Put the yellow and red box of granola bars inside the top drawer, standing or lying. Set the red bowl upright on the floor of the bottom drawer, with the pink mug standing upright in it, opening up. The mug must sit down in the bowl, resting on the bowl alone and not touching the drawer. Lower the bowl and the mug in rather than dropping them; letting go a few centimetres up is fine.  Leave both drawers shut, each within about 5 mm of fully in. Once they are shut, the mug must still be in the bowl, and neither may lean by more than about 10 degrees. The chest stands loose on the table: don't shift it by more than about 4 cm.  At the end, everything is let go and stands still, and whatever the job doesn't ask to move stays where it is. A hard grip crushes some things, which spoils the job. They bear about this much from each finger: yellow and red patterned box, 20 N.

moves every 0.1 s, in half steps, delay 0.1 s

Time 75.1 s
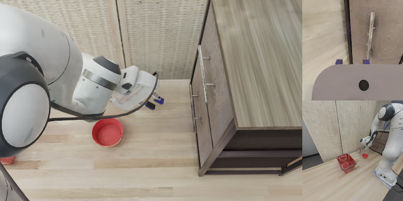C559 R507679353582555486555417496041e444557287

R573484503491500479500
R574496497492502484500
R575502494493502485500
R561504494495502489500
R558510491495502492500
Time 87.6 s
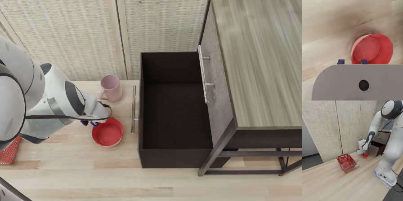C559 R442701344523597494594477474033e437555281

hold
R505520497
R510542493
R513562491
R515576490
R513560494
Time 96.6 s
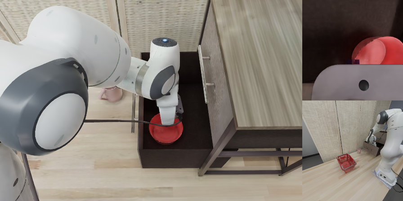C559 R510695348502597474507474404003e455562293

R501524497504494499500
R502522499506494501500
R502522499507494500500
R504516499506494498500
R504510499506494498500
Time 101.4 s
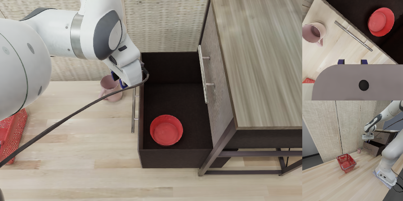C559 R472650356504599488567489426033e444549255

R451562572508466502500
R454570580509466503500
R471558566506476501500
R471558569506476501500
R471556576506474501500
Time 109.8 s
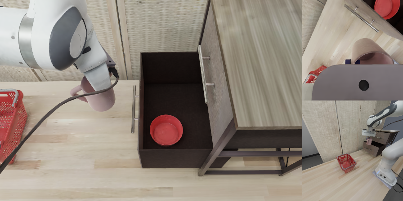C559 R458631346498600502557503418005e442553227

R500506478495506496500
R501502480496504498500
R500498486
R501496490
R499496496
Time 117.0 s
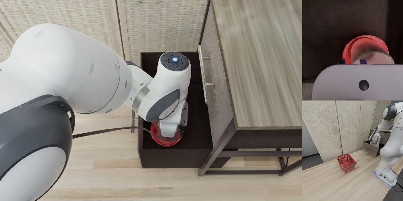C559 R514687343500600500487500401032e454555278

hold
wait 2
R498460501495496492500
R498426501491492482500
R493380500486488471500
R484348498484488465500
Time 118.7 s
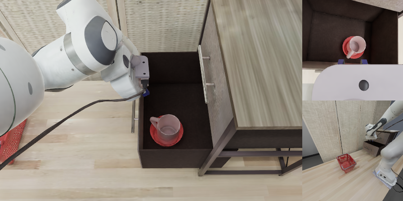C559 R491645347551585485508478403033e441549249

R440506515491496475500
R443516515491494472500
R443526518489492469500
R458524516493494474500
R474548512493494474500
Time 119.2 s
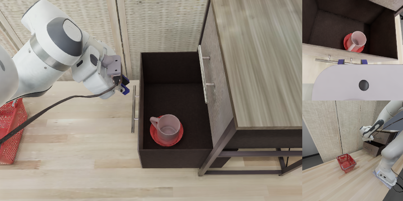C559 R478648350564575483511470405033e439549254

R497568509491494472500
R509584506490494470500
R510596505489492469500
R508602509491490468500
R505580511494492476500
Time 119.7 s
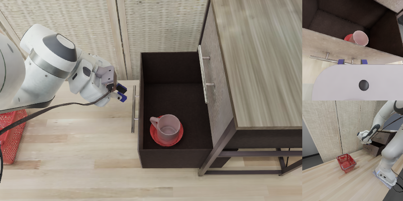C559 R478662349575564482511462408033e439550265

R530550514498494482500
R559520514502496489500
R557500518505498492500
R573496517507500496500
R583498518506498498500
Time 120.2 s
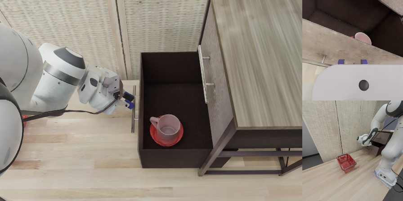C559 R485668349579558481509458410033e440552273

R572500520
R583500518
R595500517
R586500518
R596500516
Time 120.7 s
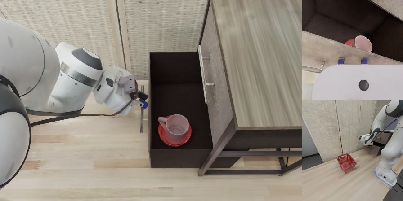C559 R497668349579559483510460409033e443552273

R602500517
R590500518
R597502518
R605502518
R590502518
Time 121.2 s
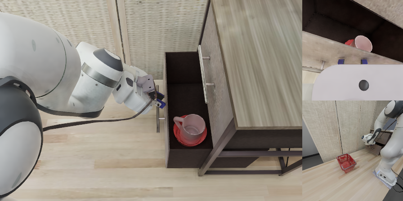C559 R511668349579559483509461409033e446553275

R600502518
R603502519
R591502519
R589502519
R581502519
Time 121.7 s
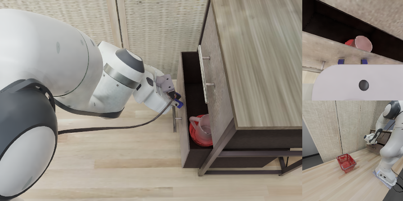C559 R524668349579559482509461409033e450554278

R564502518
R561502517
R557502518
R555502519
R548502519
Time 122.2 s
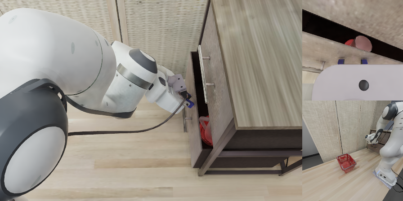C559 R532668349579559482509461409033e452555280

R545502518
R543502518
R543502518
R544500517
R544500517
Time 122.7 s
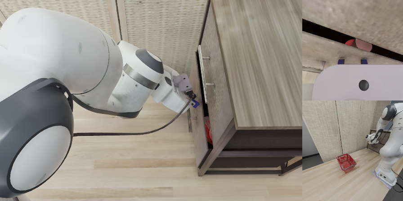C559 R535668349579559482509461409033e453556281

R541500516
R535500518
R530500516
R525500517
R525500517499496496500
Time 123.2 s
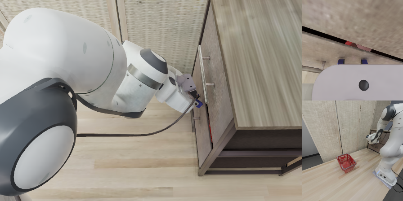C559 R537668349579559482509460409033e454557282

R524500515
R521500515
R515500512
R515498509
R514498507
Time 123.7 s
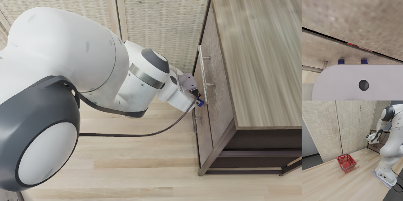C559 R539668351579558483510460409033e454557282

R513498506
R513498506
R513498506
R513498506
R513498506
R513498506
R513498506
R513498506
R487484506
R461472506
R460470505
R432444506499500498540
R411420503499502498540
R394398502497504499532
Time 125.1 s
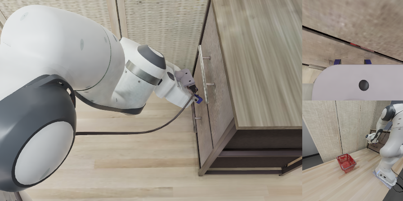C559 R535664355580558485511461409066e452556280

R385384499498504501513
R382380491
R386382486
R396396479
R407412477
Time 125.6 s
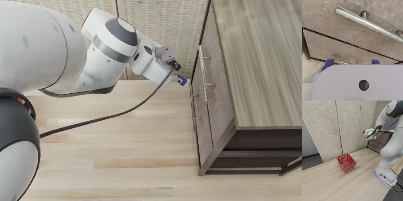C559 R519642361581557486511462408078e446552270

R430446474497504502500
R453474471495504503500
R469494470495504503500
R475504469495506503500
R476506470495506503500
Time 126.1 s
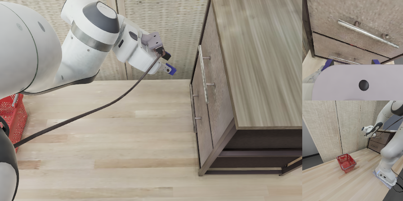C559 R513635361581557486512462408078e443550264

R474506471495506503500
R475502476
R479498483
R488496489
R497496495
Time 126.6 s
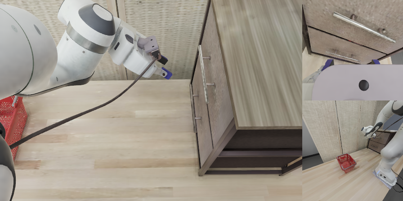C559 R510636358580558483510460409078e443550263

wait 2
R504502502
R504502502
R504502502
R504502502
R504502502
R504502502
R504502502
R504502502
R502502503
R502502503
R502502503
R502500503
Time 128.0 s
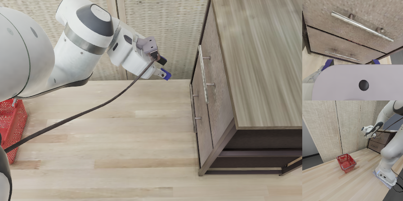C559 R510636357580558483510460409078e443550262

R502500503
R502498503
R501498504
R501498504
R501498504
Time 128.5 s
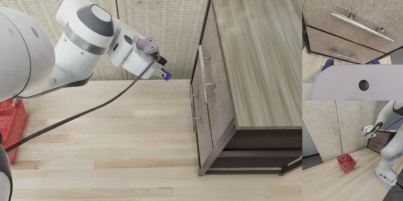C559 R510636357580558483510460409078e443550262

hold
hold
hold
hold
hold
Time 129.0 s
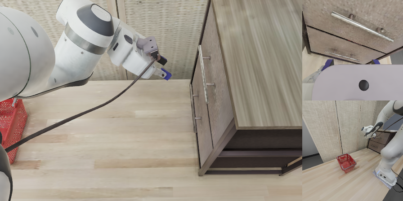C559 R510636357580558483510460409078e443550262

done
